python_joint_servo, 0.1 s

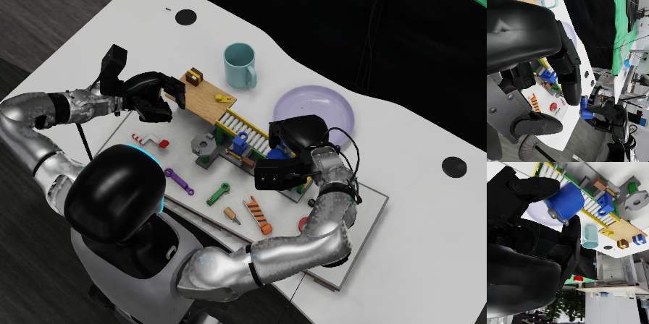R joints -102 -64 121 11 23 -31 -16, 323 -74 246, -8 32 -94, 45 86 26, 31, tips -10 65 131, -9 106 130, -48 45 62. L joints -46 90 -73 -10 -95 -14 -15, 269 133 297, -22 -97 3, -97 22 4, 25, tips 5 -73 130, 7 -101 130, -40 -46 63. Camera -286 -384 1383, 42 27 -86, 55 -84 0
right.servo_j([-1.787, -1.111, 2.109, 0.199, 0.402, -0.536, -0.272])
right.gripper.move(0.031)
right.move_thumb(-0.010, 0.065, 0.131)
right.move_index(-0.009, 0.106, 0.130)
right.move_middle(-0.048, 0.045, 0.062)
left.servo_j([-0.809, 1.565, -1.283, -0.178, -1.662, -0.241, -0.266])
left.gripper.move(0.025)
left.move_thumb(0.005, -0.073, 0.130)
left.move_index(0.007, -0.101, 0.130)
left.move_middle(-0.040, -0.046, 0.063)

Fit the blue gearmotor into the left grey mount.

right.servo_j([-1.758, -1.065, 2.064, 0.179, 0.503, -0.593, -0.282])
right.gripper.move(0.000)
left.servo_j([-0.778, 1.573, -1.301, -0.254, -1.753, -0.207, -0.250])
left.gripper.move(0.032)
left.move_index(0.006, -0.102, 0.130)
